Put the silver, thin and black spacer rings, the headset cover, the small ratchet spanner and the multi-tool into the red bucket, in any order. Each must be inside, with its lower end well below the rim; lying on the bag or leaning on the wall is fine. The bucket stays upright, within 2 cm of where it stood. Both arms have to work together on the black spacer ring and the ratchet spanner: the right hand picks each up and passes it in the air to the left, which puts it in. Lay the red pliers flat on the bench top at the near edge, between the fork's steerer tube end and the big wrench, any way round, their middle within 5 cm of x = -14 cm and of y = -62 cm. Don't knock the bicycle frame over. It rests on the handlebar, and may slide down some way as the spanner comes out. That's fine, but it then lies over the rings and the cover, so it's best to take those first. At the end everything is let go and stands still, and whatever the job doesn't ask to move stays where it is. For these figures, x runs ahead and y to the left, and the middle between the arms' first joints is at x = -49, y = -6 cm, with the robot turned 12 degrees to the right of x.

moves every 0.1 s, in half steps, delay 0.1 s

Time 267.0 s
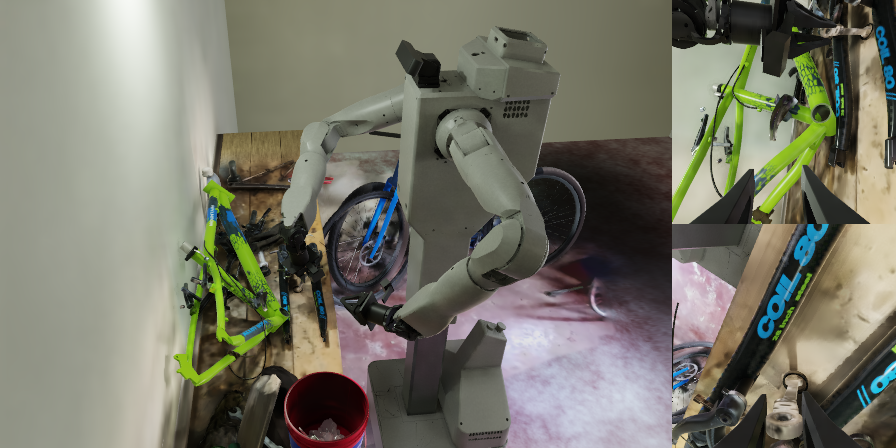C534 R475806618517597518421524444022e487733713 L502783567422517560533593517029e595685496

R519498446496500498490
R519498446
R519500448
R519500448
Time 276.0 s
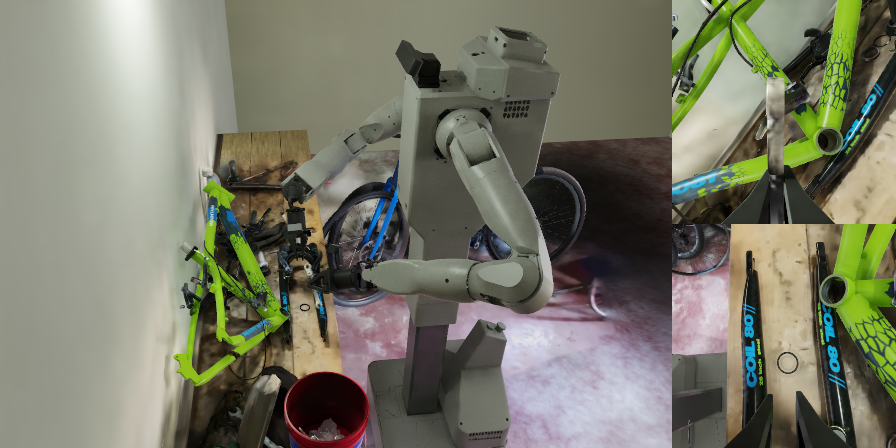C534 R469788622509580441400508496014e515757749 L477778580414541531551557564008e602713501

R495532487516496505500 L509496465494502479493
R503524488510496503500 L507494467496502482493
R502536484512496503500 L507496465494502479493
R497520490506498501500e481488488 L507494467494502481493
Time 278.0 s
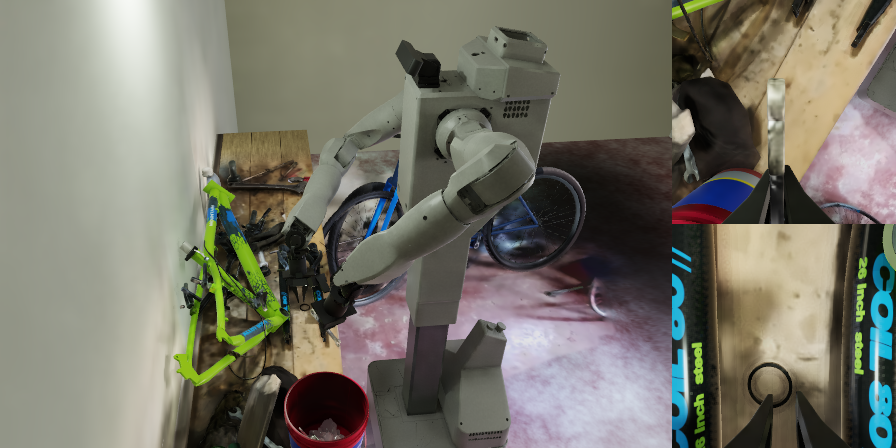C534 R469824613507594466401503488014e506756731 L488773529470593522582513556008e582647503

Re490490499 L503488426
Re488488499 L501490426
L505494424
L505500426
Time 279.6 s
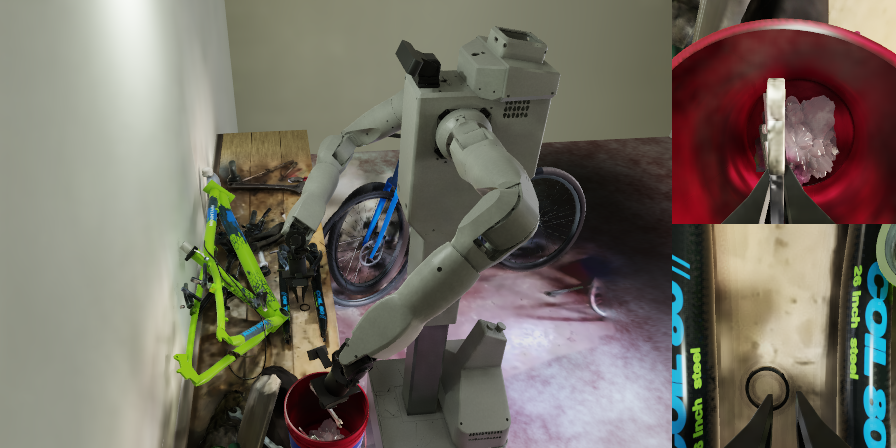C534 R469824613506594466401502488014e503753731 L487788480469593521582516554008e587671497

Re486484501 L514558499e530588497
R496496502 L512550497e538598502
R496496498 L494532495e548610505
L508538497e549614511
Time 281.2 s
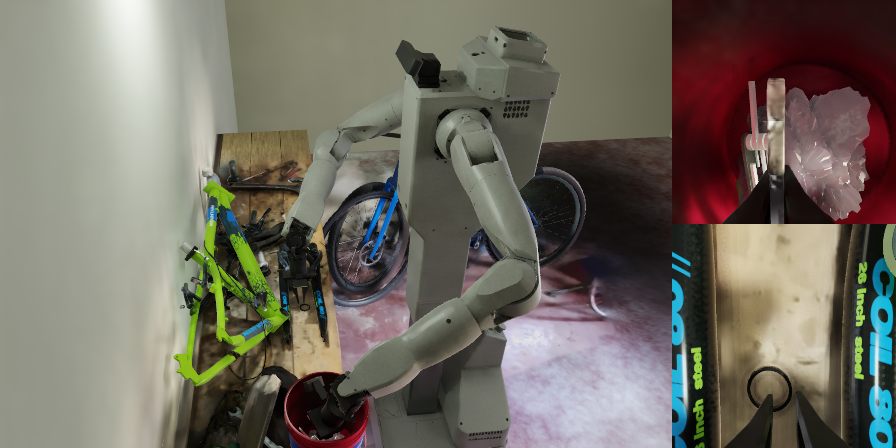C534 R470825613507594466401503488014e499748732 L486811478470593521582514556008e596718502

R496496498 L494510503
L496504504
R502504500 L496500502
hold
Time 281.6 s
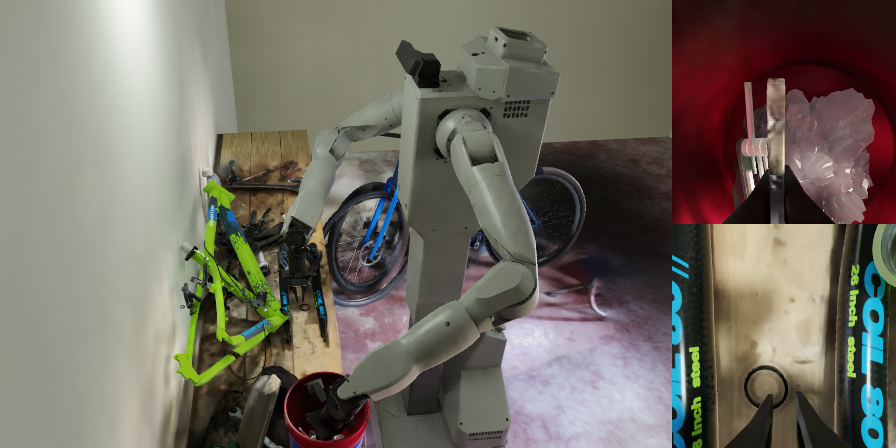C534 R469824613506594466401502488014e499748731 L486813478470593521582514556008e596720503

hold
L498500504
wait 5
R500514496 L500500500500500502518
R499528494 L500500500500500502518
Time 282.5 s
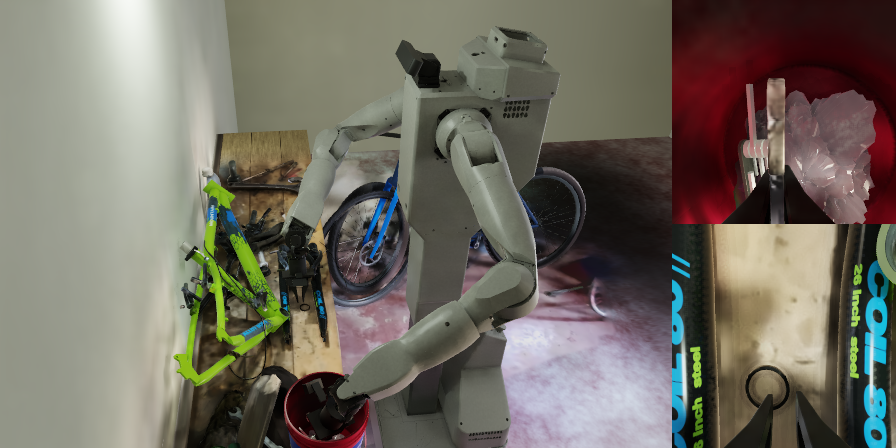C534 R469824613506594466401502488014e498747731 L486813478470593521582514556008e595721503

R497534494502500500500 L502502498500500500516
R503534494 L504504498
R505524494 L499470506500502498500
R504518496 L503442512500504496500
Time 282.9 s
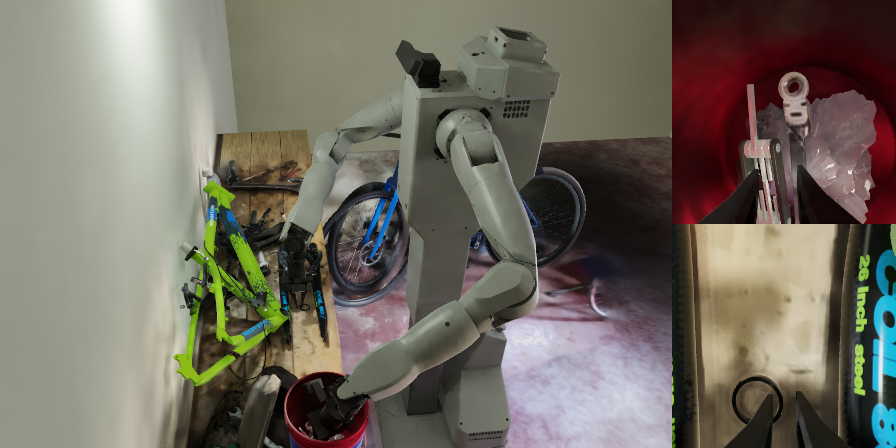C534 R468829612506594466401503488014e499749729 L486813478470593522582514555024e596719502

R502516498 L503420512499504494500
R502512500 L500438498496504496500
R502508500 L506448505497504494500
R502508502 L508452519499504492500
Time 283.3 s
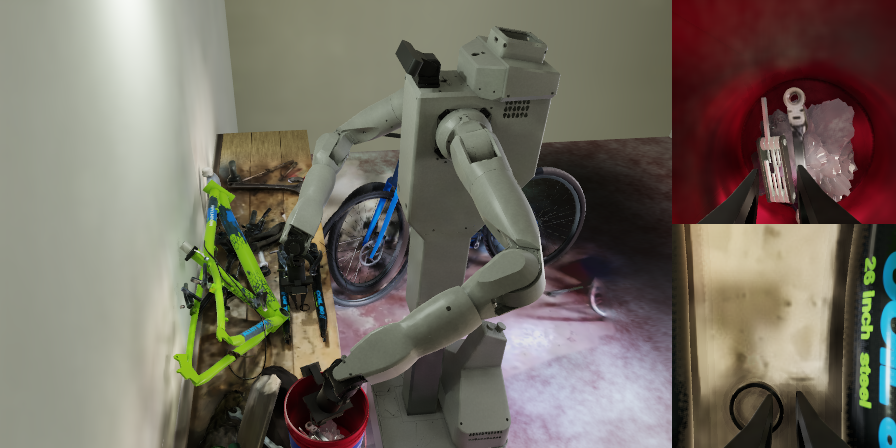C534 R468830611507594466401503488014e499749728 L484799480472593522584513553024e596708499

R502508502 L512468517499504492500
R502508502 L504466502496504496500
R502508502 L500464504
R502508502 L510480505499502494500
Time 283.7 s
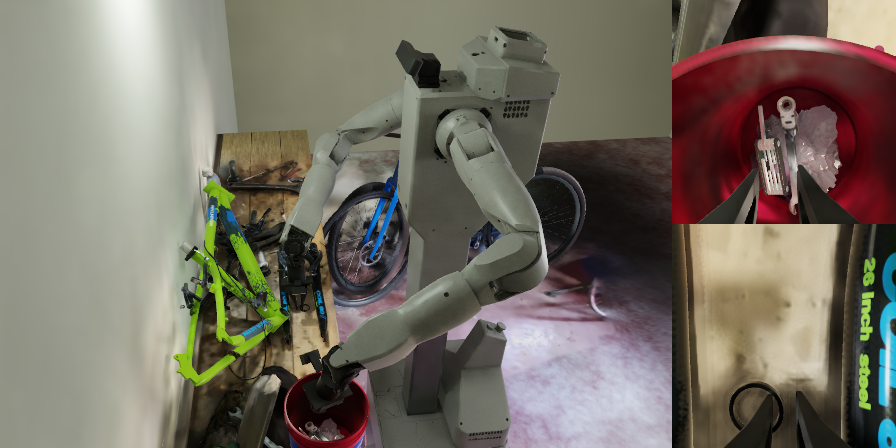C534 R468830611506594466401503488014e499749728 L485792483475594523585510552024e594695497

R504508502502500500485 L505464515499506494500
R504508504502500500485 L497462514
R501508506502500500495 L496446520498504496500
R501508506 L487442515
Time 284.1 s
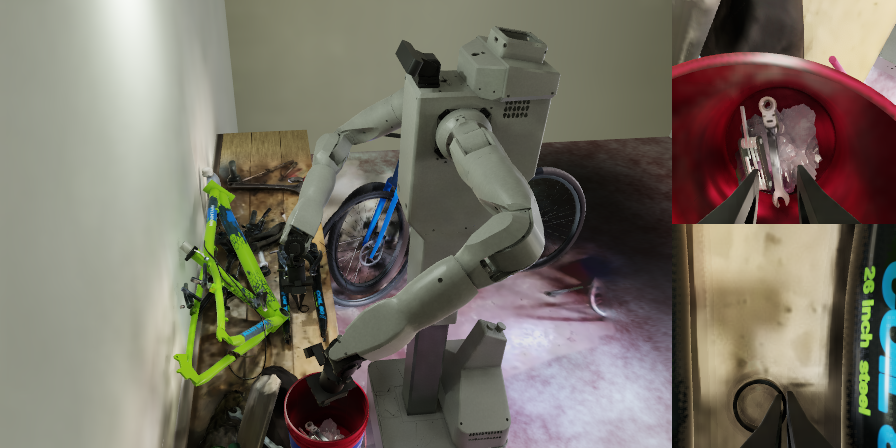C534 R468830610507594465401502488003e499750728 L488789486480595524586505551024e590681496

R501508506 L486436525498504502500
R501508506 L487436535
R501496506 L491442551502504504500
R501482506 L485446557501504510500
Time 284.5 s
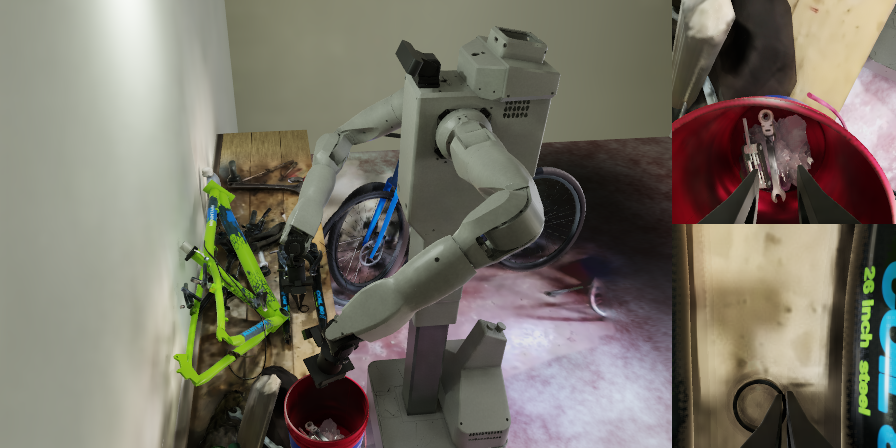C534 R468830610507594465401502488003e499749728 L487779492480595525587505549024e588670497

R500466504 L484456563496506516500
R492450499 L490466567494508518500
R482430496496500502497 L491474573494512522500
R477418492492500501497 L487476571491514527500
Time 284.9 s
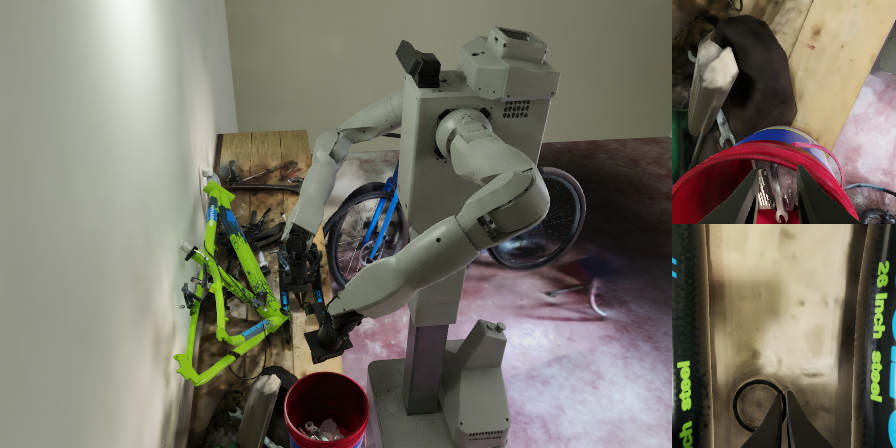C534 R470827612507594468401503487003e498748729 L485772505471593524588516545024e590660499

R478412494490500499497 L489484569489514527500
R480414496490500497497 L492486568489514527500
R488434497492500497497 L493490548492510519500
R486432497490500499497 L498494546492510519500
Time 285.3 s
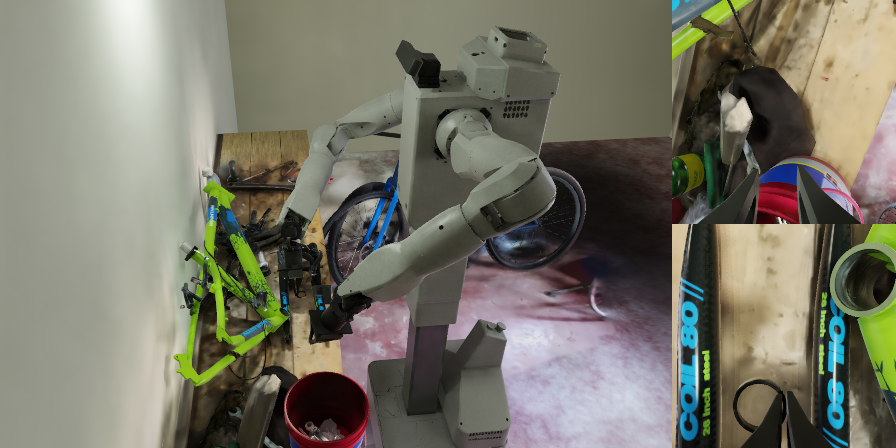C534 R466813610507592462401502487003e496743732 L483770518456587521587535536024e592656500

R486424495486498499497e482462522 L493494550490510523500
R490432497488498497497e480460520 L496494544492508519500
R478424498490500501497 L497498554494510518500
R478416494488500501497 L493498554490510523500
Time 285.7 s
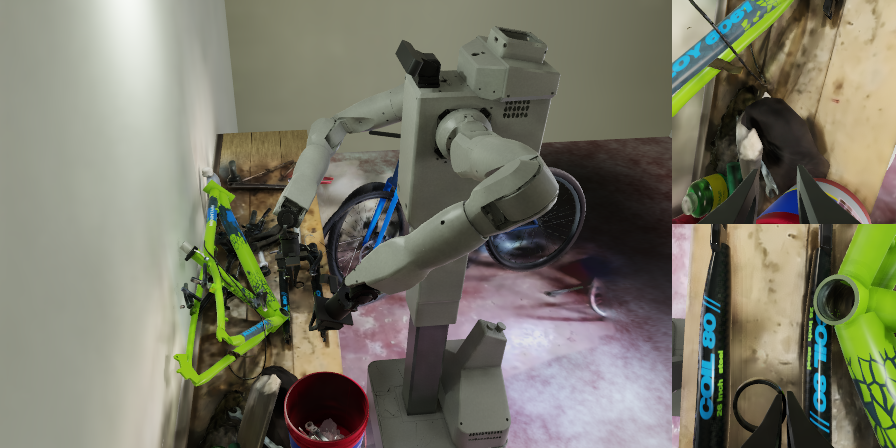C534 R464803610508590457401503486003e493738735 L482769527446582520583549528024e593655500

R488430495488498499497 L496500544492508519500
R488428495488498499497 L501504554494510518500
R488422495488500497497 L497504556492512523500
R492432495490498497497e483460514 L496504546492508519500
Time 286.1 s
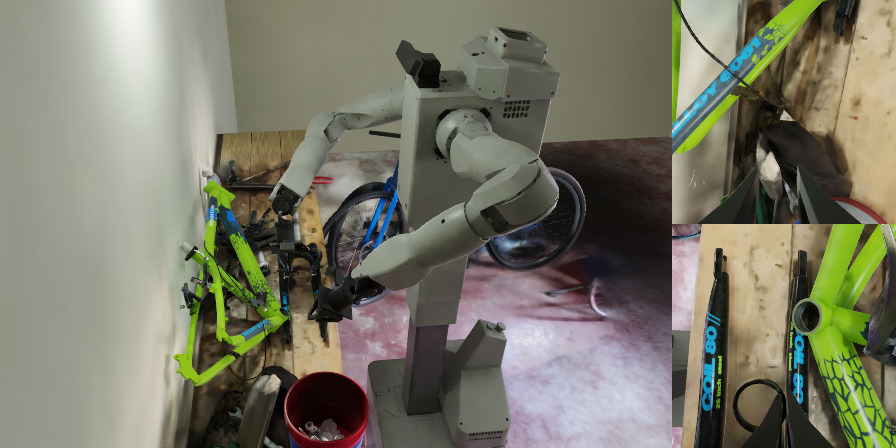C534 R461791609508587451401502486003e492734738 L480768536435573518576563518024e594657499

R486426495490498499497e481454514 L501510552495508516500
R480414496488498501497 L499508556492510521500
R484424495488500501497 L497506550494508520500
R494458499494500499497 L501508558494510520500
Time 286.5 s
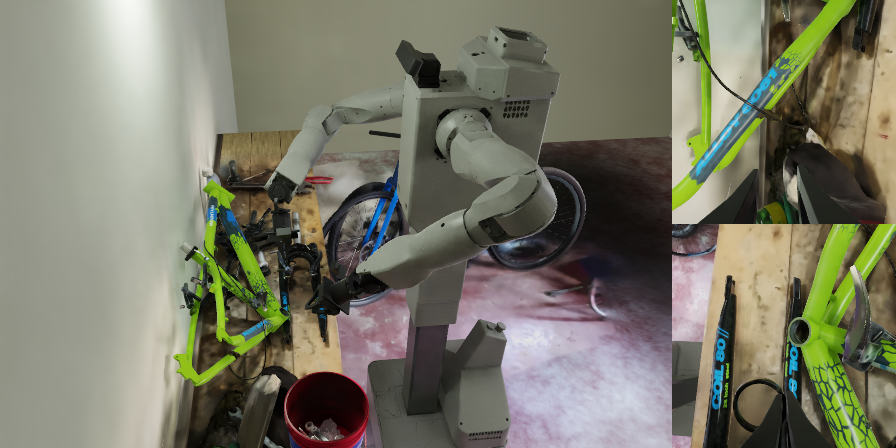C534 R459778608509583445401501485003e489729740 L479768545425564519566574509024e594664498

R502482500e489474505 L496506564490512525500
R506492499e487472505 L495508576489514529500
R498486500 L498512582491514527500
R490474495 L500512580491512527500
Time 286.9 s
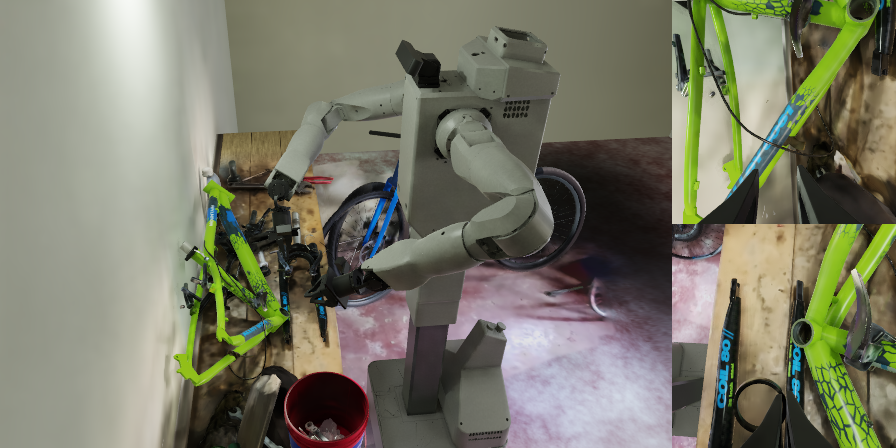C534 R460778608511583445401503485003e488726741 L477769557417551521552586497024e594675497

R494480497 L497510576491512529500
R502492500e489472505 L497510578491512529500
R504496500e490470503 L497510576491512527500
R498494500 L495508578493512527500
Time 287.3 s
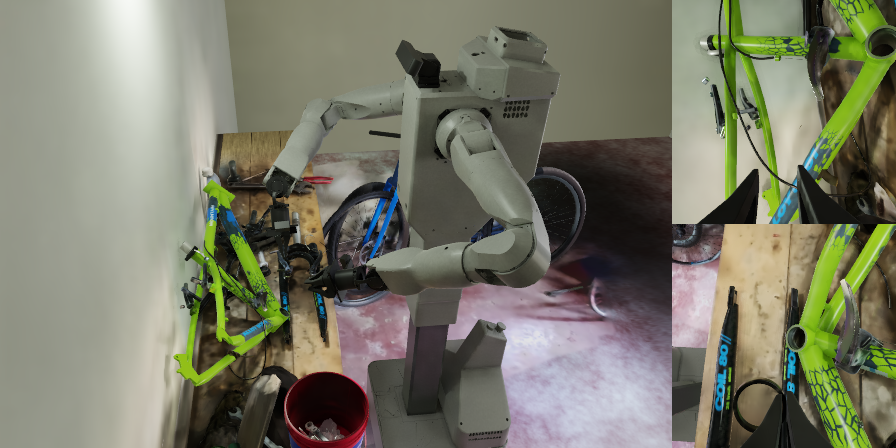C534 R459776608510582444401502485003e487723741 L476770572410535526532594485024e596695497

R494490497 L495508576494510526500
L493510574494508522500
R504506502 L491508573494506520500
Re492480501 L488498567496504516500
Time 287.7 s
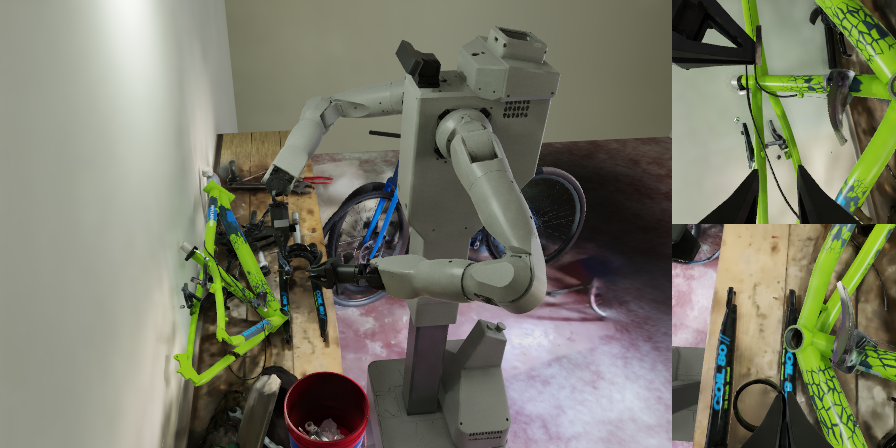C534 R458774608510582444401501485003e486721741 L476772587408522532515596477024e600716502

Re492478501 L489498557499502510500
R496494500 L492498545501502506500
R498496498 L494498526
R502504500 L494498520500500504500
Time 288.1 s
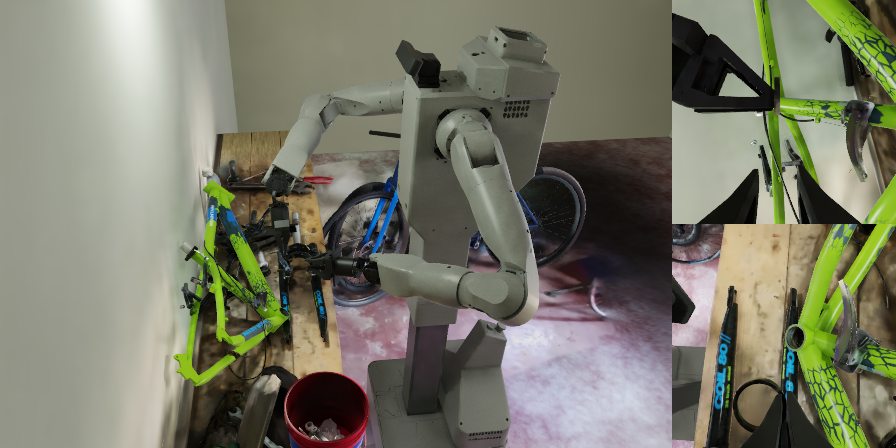C534 R458774608510582444401501485003e486719742 L475771598407516534508597476024e600729507

R502506500 L494502520
L494500522
L496500520
L496498516
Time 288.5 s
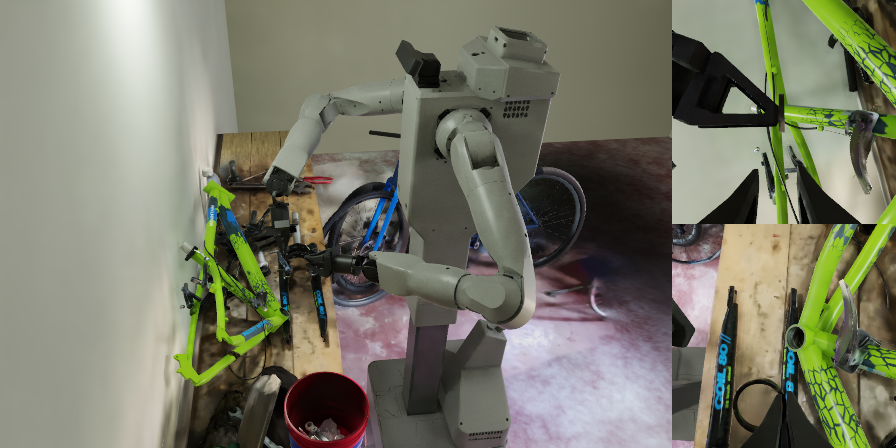C534 R459775608510582444401502485003e486719742 L475772602407515534506597475024e599734509

L496498516500500502500
Re496488500 L496500516
Re496488500 L497500514
R498496500 L497500508
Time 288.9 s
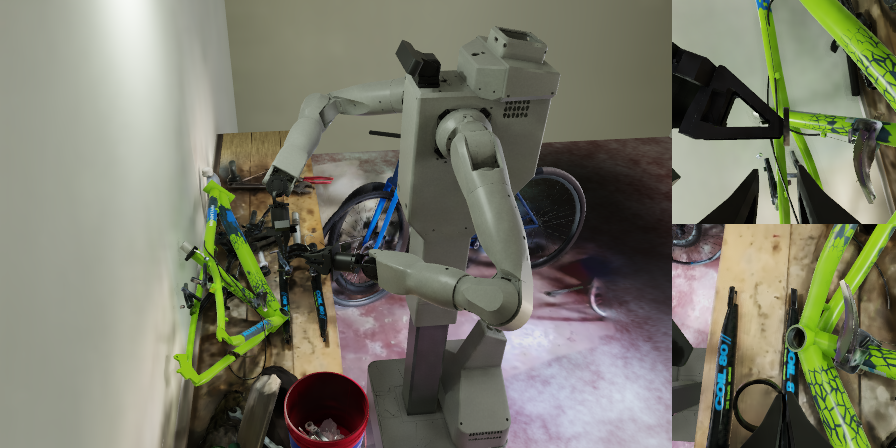C534 R459775608510582444401502485003e485718742 L474772605407514535506597475024e599736510

R498496498 L498498504
hold
R502504502
hold
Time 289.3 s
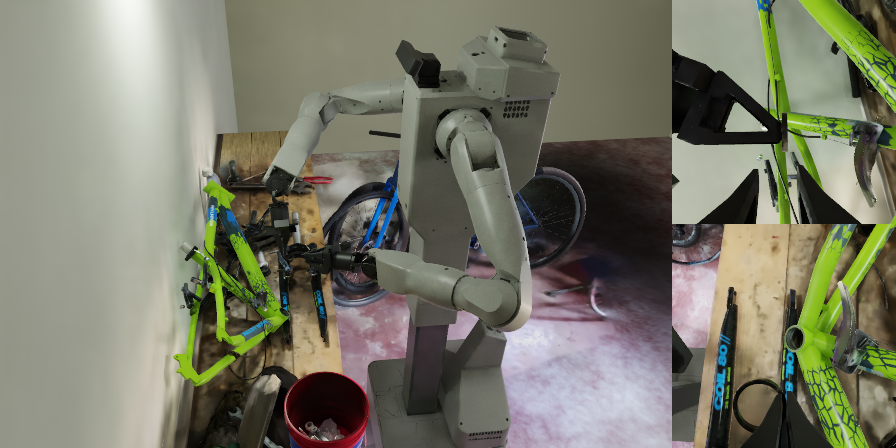C534 R459774608510582443401502485003e485718742 L474772605407514534506597475024e598737511

hold
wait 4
L485504505
L471508511
L460508514
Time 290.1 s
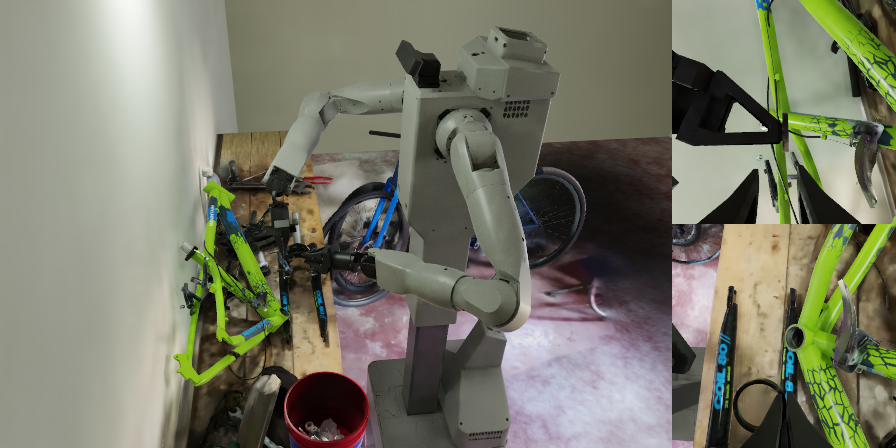C534 R459774608510582444401502485003e485717742 L473772606407514534506597475024e597739512

L460506518
L460504516
L460506516
L475502510500502502476
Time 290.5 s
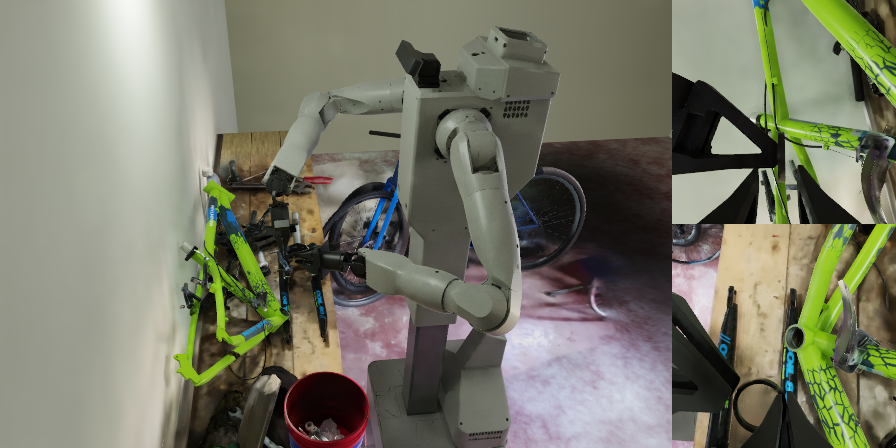C534 R459774608510582444401502485003e485717742 L465774608407514534506597475024e594746516

L489500505500502502476
L500502502500500500488
hold
hold
